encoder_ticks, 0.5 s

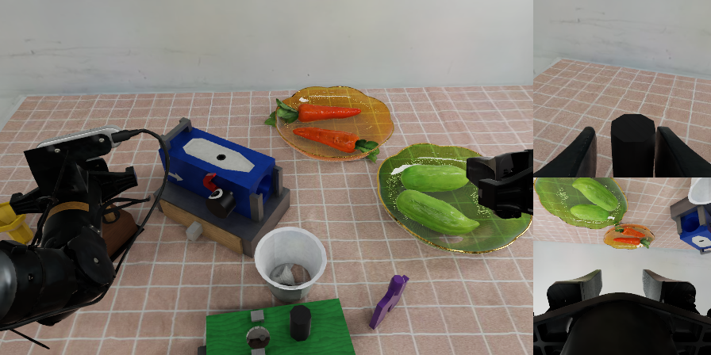R joints 32 52 -46 -34 37 42, 277 -205 270, 84 13 -53, -15 99 0, 51. L joints -21 93 -33 -51 -56 25, 406 288 171, 93 32 -17, 33 -94 -1, 31. Camera 13 19 529, 70 1 -71, -1 -100 -3
2412,2639,1521,1666,2472,2522,51,1809,3102,1671,1463,1410,2335,31

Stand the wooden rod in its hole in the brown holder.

2412,2639,1521,1666,2472,2522,52,1789,3070,1678,1436,1417,2353,31
